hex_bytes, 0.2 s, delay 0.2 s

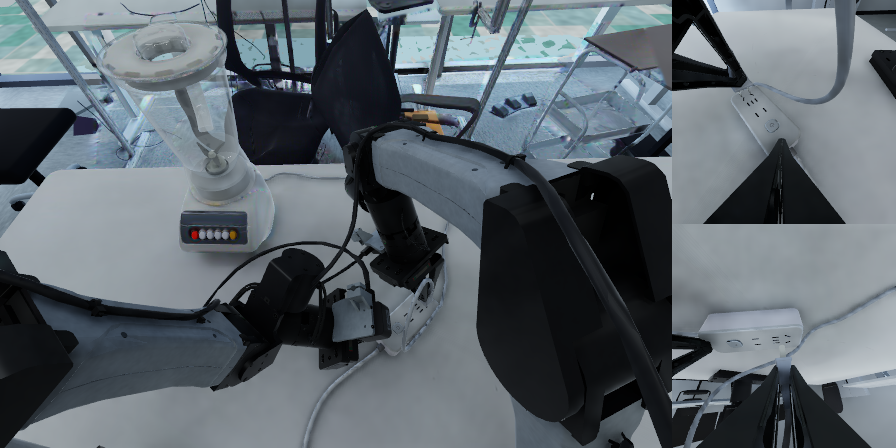R 128 456 200, 38 87 -33, 75 -8 66, 13. L 57 493 144, 86 51 4, 3 2 -100, 0. Camera 536, -2 81 59, 100 2 0

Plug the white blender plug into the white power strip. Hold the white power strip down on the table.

8117EA81C80C7DF7E0FFF800800800800800800FFF
